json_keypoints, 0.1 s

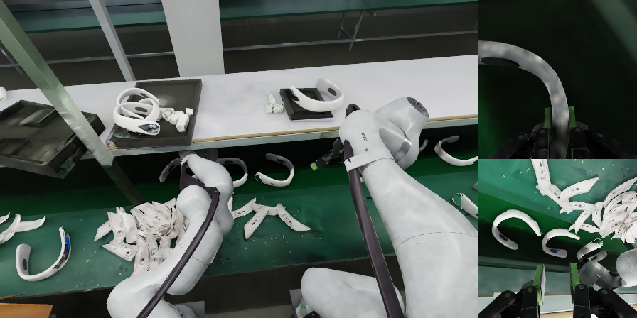R 390 -294 442, 25 39 -89, -53 82 22, 32. L 807 262 44, 26 53 -80, 91 -42 2, 20. Camera -81 21 1073, 64 -4 -76, -10 -99 -3
{"right": {"points": [360.5, -341.3, 548.3, 403.9, -315.8, 436.3, 376.5, -273.0, 447.5]}, "left": {"points": [775.3, 198.4, 140.1, 825.0, 253.7, 43.9, 788.9, 270.6, 43.2]}}

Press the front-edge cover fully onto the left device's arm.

{"right": {"points": [363.3, -341.6, 548.7, 405.9, -316.3, 436.3, 378.6, -273.1, 447.9]}, "left": {"points": [768.0, 197.4, 105.2, 806.0, 260.9, 10.2, 788.0, 269.5, 10.9]}}
